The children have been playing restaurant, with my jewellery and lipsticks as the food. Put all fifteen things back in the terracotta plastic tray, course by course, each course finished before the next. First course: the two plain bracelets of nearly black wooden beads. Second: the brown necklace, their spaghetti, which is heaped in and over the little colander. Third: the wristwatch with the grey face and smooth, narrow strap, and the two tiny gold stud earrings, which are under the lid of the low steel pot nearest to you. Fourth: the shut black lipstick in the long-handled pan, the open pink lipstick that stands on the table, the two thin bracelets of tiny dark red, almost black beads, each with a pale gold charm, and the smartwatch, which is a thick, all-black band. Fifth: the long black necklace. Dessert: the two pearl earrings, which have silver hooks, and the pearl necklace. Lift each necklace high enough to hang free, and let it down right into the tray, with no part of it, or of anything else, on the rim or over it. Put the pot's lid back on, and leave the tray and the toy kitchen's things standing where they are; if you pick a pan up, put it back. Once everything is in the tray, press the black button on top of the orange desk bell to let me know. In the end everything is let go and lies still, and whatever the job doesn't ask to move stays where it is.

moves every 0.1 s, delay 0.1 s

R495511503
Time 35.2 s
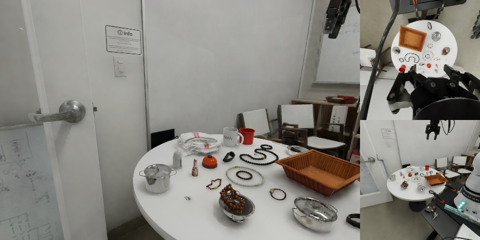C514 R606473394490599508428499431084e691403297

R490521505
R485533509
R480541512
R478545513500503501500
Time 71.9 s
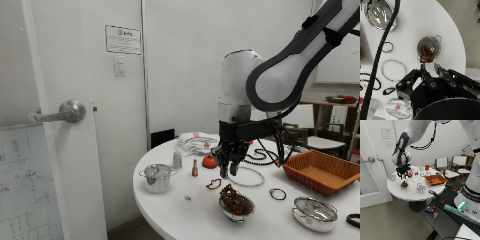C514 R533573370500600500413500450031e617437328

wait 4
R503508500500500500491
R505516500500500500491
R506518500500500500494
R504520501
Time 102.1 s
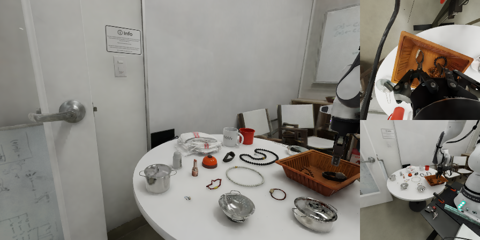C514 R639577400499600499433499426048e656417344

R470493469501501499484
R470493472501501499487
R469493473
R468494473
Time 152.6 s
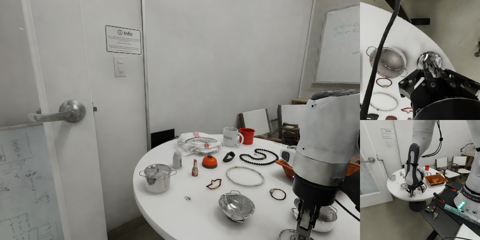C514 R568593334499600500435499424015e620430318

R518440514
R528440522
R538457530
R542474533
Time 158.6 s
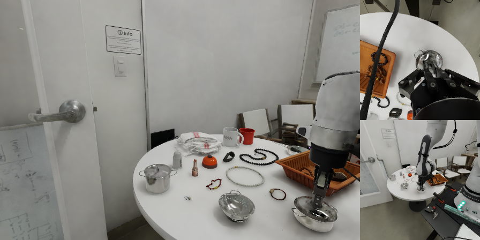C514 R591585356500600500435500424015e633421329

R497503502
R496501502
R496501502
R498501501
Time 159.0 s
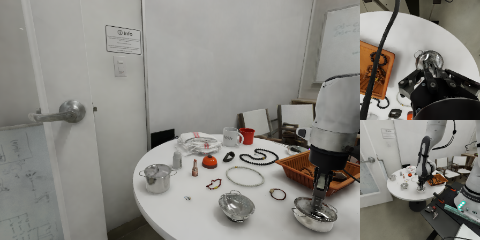C514 R591586356500600500435500424015e632422329

hold
hold
R500499500500500500515
R500499500499500500515
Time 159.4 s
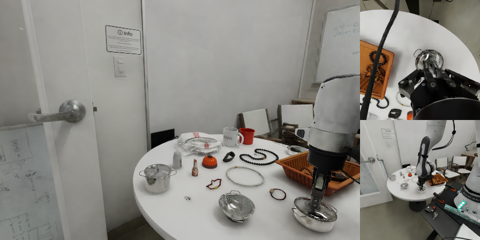C514 R591586356500600500435500424015e632423330

R500499500499500500515
R501499500499500500514
R501499500500500500505
hold
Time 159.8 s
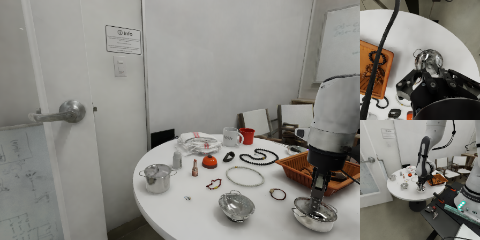C514 R590586356500600500435500424030e632422330

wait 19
R501492500
R501485500
R501479501500509499500
R501474501499517499500
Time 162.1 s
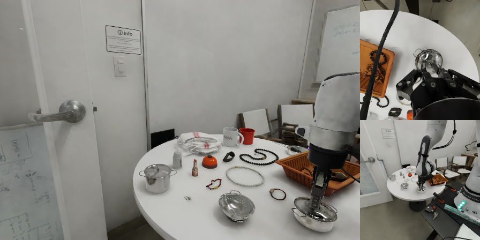C514 R590585356500600500436500424029e633422329

R497475507499524499500
R494478512499528500500
R491485518499529500500
R488491521499530500500
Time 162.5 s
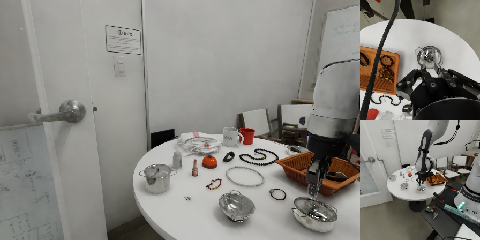C514 R590578359500600500421500439029e638417326

R485496524499530500500
R483500525499530500500
R482503526499530500500
R482507526499530499500
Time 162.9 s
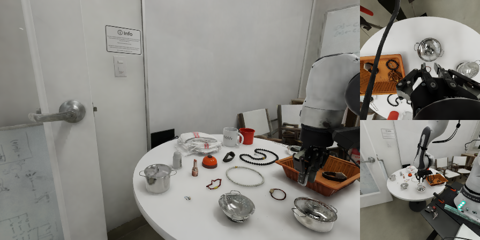C514 R589574365499600501408500460029e639416325

R482511527498530499500
R481514527498530499500
R481517528499530499500
R481519528499530499500
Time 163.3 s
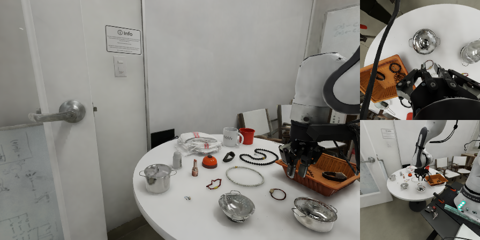C514 R585574374499600500400499492029e636418326

R481521527499530499500
R480523526499530499500
R481525523499529499500
R483526520499526499500
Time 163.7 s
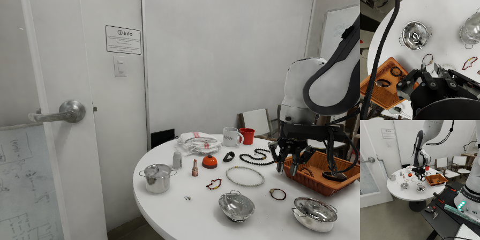C514 R582576381499600500402499520029e631422328

R485525516499522499500
R487521511499515499500
R489520508499515500500
R489519506499516500500
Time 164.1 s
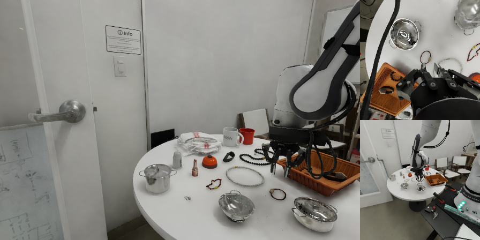C514 R580580385500600500408500539029e627427329

R490519505499518500500
R491517504499515500500
R491518503499517500500
R491518503499520500500
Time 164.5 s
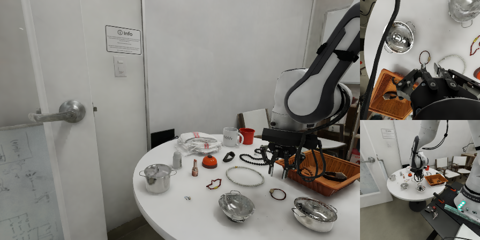C514 R580583386500600500414500552029e625429330

R492517503499519500500
R492515502500513500500
R492513502500508499500
R492511502500505500500
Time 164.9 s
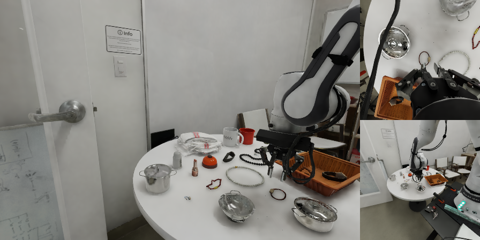C514 R579585386500600500423500563029e623431329

R492510502499503500500
R493510502
R493510502
R494509501
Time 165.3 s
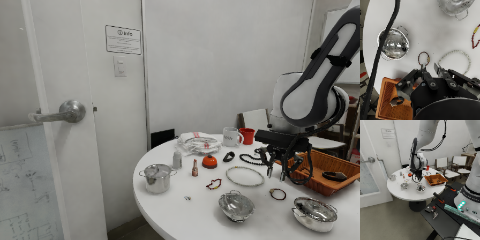C514 R579585386500600500424500565029e622432329

R496507501
R498504500
hold
hold
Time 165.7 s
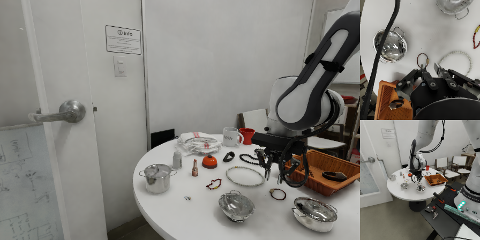C514 R577588387500600499425500566029e620434329

R501498500
R501498500
R501498499
R501498499
R500498499
R500498499
R500498499
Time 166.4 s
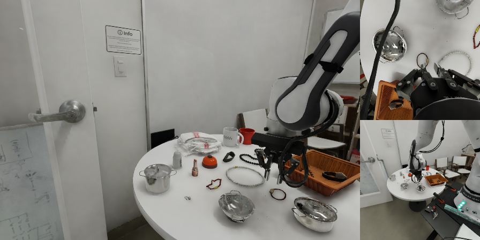C514 R577588387500600500425500566029e620434329

R500498499
R500498499
R500498499
R501498499
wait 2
R502500499
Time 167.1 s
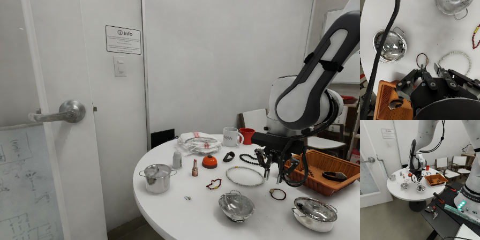C514 R577587387500600499425500566029e620434329

R502500499
R502500499
R502508499
R501514499
R500519499
R499518500
R497520502
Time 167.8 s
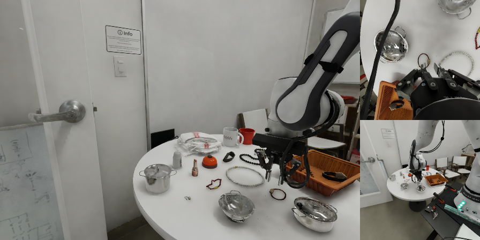C514 R578589386500600498425501566029e620434329

R496520504
R494520506
R493520507
R492520508503501501500
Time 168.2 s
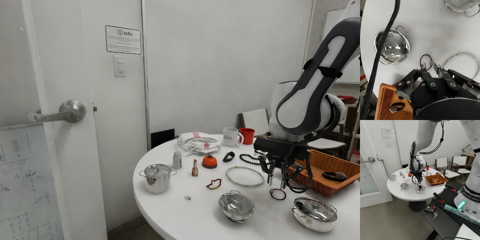C514 R579592385501600497425503566029e619436330

R491520509503501501500
R491519508503500501500
R491516508
R491514508
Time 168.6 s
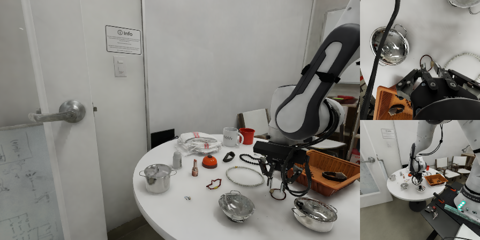C514 R580594385502600498425503566029e618438331

R492512508
R492510508502501502500
R492510508502501502500
R492510508
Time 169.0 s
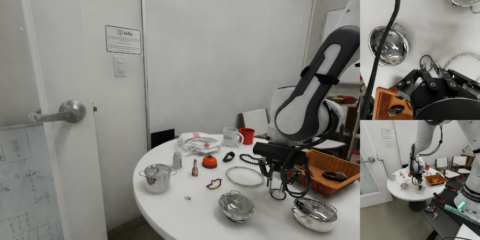C514 R579595385501600498425502566029e617439331

R493509506
R496508504
R497505502501500500470
R498501501500500500470
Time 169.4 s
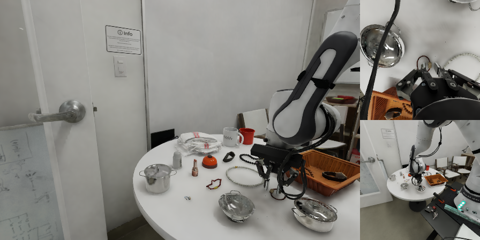C514 R578597387500600499425500566028e617441333

R499499500500500500473
R500497499500500500482
R501498498500500500489
R502498498500500500489
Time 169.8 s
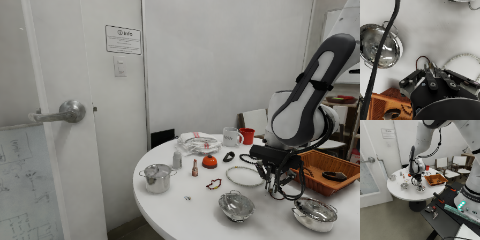C514 R577598387500600500425500566010e616441333

R502498498500500500489
R502498498
R502498498
R502498498
R502498498
R502498498
R501498498
R501498499
R501498499
R500498499
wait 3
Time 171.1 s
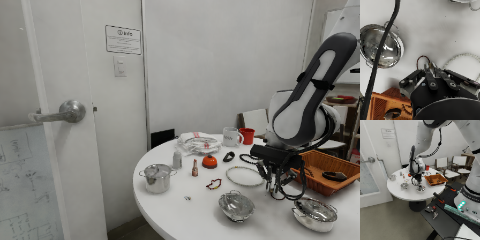C514 R577598387500600500425500566010e617441333

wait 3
R500488500
R500476500
R506459501500498500490
R512446501499495499490
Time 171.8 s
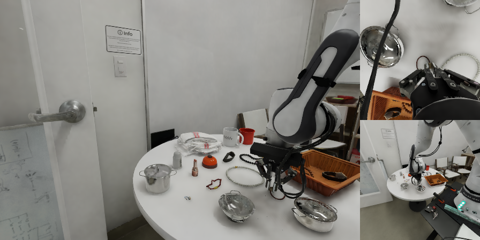C514 R577595387499600501425499566010e618438332

R528436500498491498490
R541430500498488498490
R548438500498486498490
R549448498498485498490
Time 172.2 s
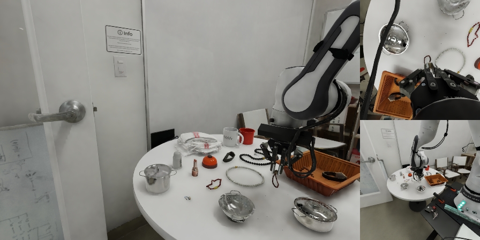C514 R582579389498600502420497560010e626427328

R548458497498484498490
R547465497498484498490
R548471499498484498490
R548473501498484498490
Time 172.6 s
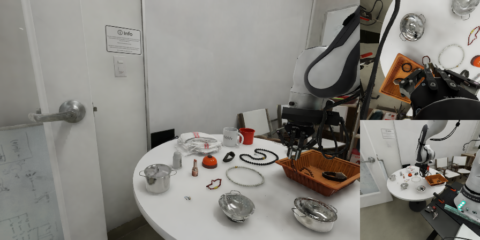C514 R593567390498600501413498549010e638417326

R550479503498484498490
R552483504498484498490
R551495505498485499490
R550505505499485499490
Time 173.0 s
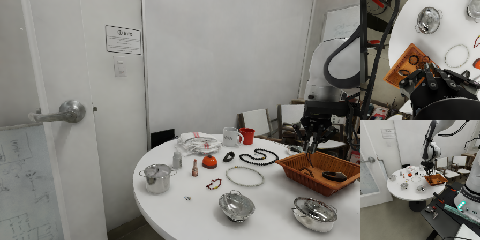C514 R608562391499600500406499534010e648411326

R540520506500485499490
R529532507500485499490
R515542506500487499490
R507550508501488499490
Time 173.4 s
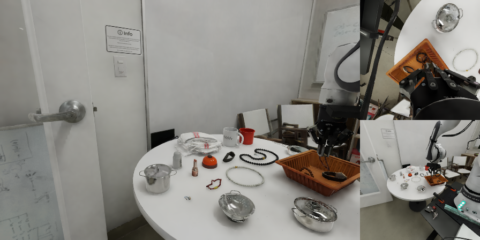C514 R619565391499600499402499521010e652410328

R503541509501492498490
R501540511501495498490
R498536513
R496534514
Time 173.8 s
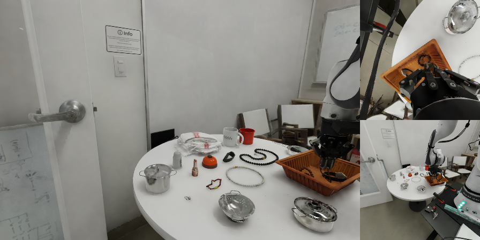C514 R622577390500600499401500511010e645416335

R496528514
R497526514
R496523513
R496522512
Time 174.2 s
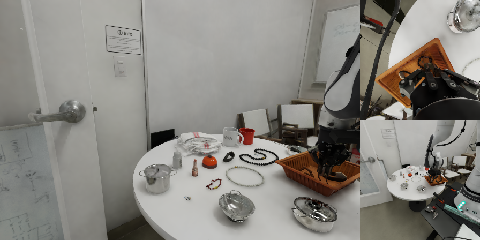C514 R622583390500600499401500510010e642421340

R496520512
R497520512
R497519511
R497519511
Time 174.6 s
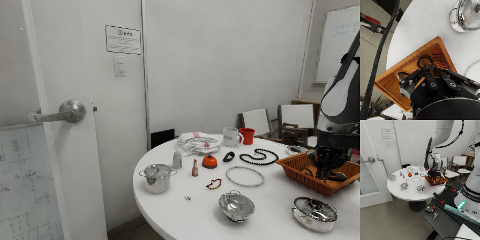C514 R622586390500600499401500510010e640423342

R497518511
R496515511
R496512511
R496510510
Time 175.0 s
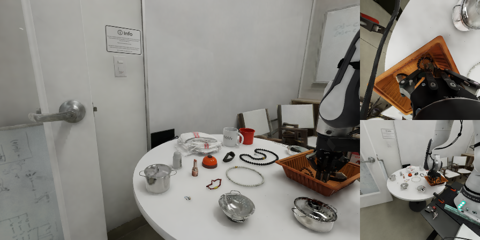C514 R622589390500600499401500510010e639426345

R496508510
R497508510
R498508509
R499506506500501500514
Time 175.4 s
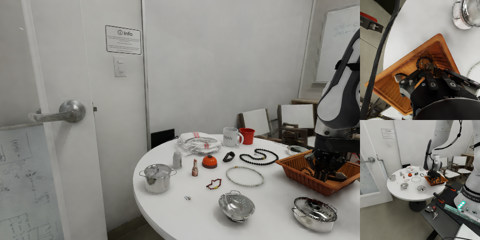C514 R621590391500600500401500510010e639426345

R499504503500501500513
R499501500500500500513
R499499499500500500505
R500498499
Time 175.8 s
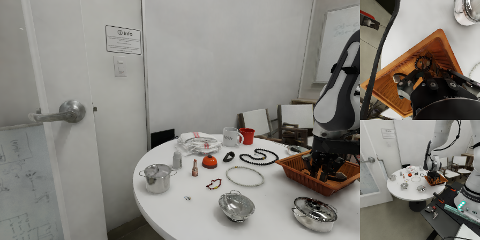C514 R621592393500600500401500511023e638428347

R500498499
R500498499
R500498499
R500498499
R500498499
R500498499
R500498499
R500498499
R500498499
R500498499
R501498499
R501498499
R501499498
R501499498
R502500498
R502500498
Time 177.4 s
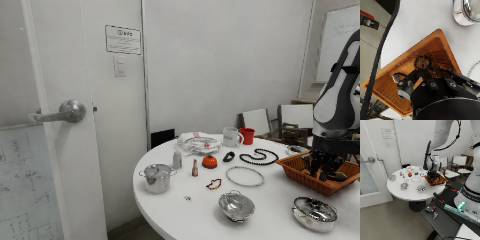C514 R621592393500600500401500511023e638428347

hold
hold
hold
hold
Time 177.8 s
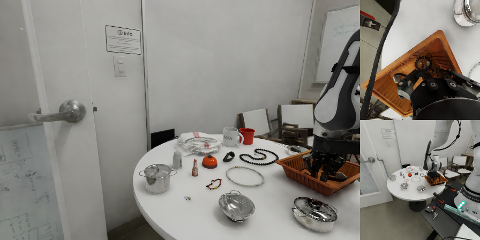C514 R621592393500600500401500511023e638428347

hold
R500488500
R500476500
R498458500
R495445498
R484446498499498501500
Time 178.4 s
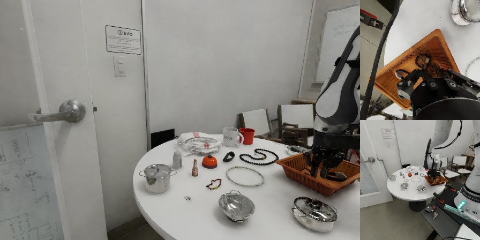C514 R621586395500600501401500511023e639424342

R474453498501496502500
R466467499502494502500
R463478501503493501500
R461487504504492500500
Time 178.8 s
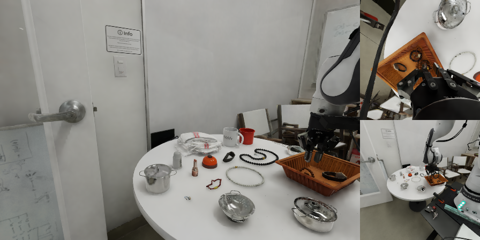C514 R612572395497600504400496507023e643416332

R458492509505492500500
R455495514506492500500
R454497517506493500500
R453501520507493499524
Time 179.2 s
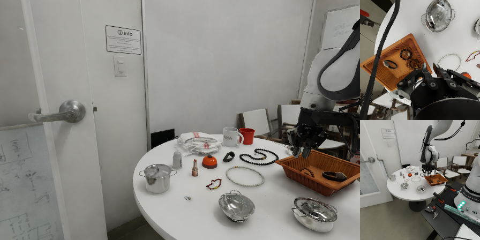C514 R599567394494599508400494499023e642415329

R453504521508492499524
R452507522508492498521
R451509523509492498512
R451510523509492498500
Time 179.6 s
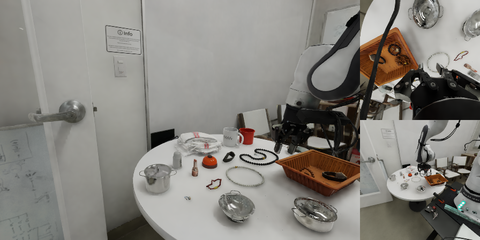C514 R586565396491599513401492491045e638418327

R450511523509492499500
R450512523509492499500
R450512524509492498500
R449513523509492498500
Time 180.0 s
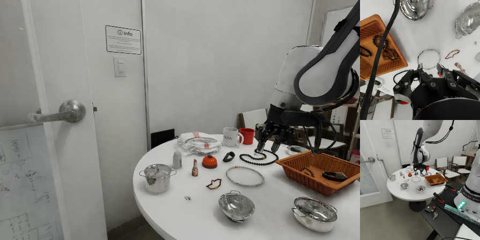C514 R573565398489598518402492484047e632421326

R448514523510492498500
R448515523510493498500
R448516523510493498500
R447516523510492498500
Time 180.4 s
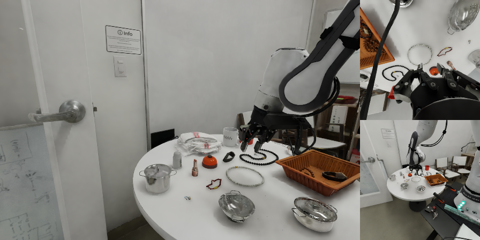C514 R557565401486596525403493476047e624428325

R447517523510492498500
R447518523510492498500
R448518522510492498500
R448520522510492497500
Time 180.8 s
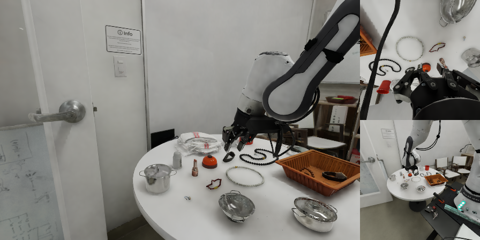C514 R543567404484594531405494468047e617435323

R448520521510492497500
R449522520508494497500
R454522519506496497500
R462521517505497496500
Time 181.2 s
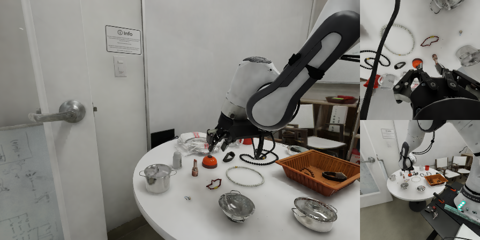C514 R529569406481591536408496462047e611444322

R469521516504498496500
R474520514503499496500
R478520512502499497500
R481519511502499497500
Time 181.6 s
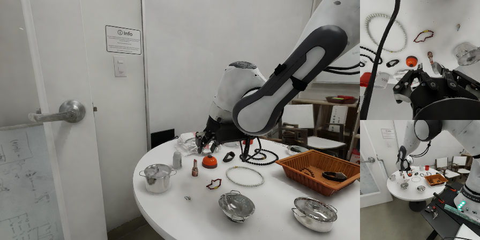C514 R520571408480590538408497460047e607452323

R485518511502499497500
R487518511501499496500
R490517511501500496500
R491518511501500497500
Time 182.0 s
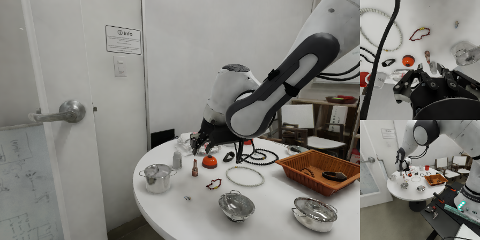C514 R516572409480590539408497460047e606456323

R492519510501500497500
R495519510501500497500
R497517509501499497500
R498515508501499497500
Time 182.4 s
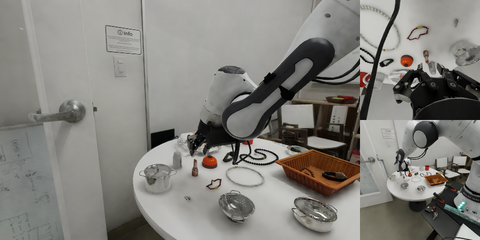C514 R514574409481590539408497460047e605458323

R499514508501499497500
R499513508500500497500
R500513508500500497500
R499512507
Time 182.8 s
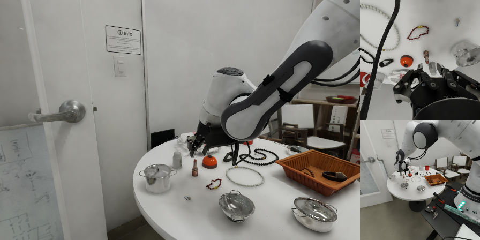C514 R514575410482590539408499460047e604460324

R498508504
R497505500
R497501498
R498499497
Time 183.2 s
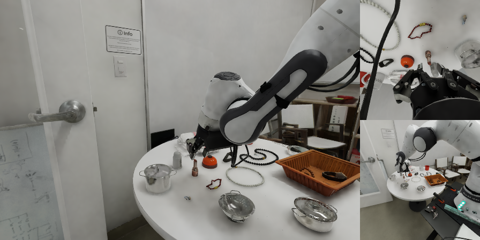C514 R514578412483590540408501460047e604463325

R499498497
R501498498
R502499499
R502499499
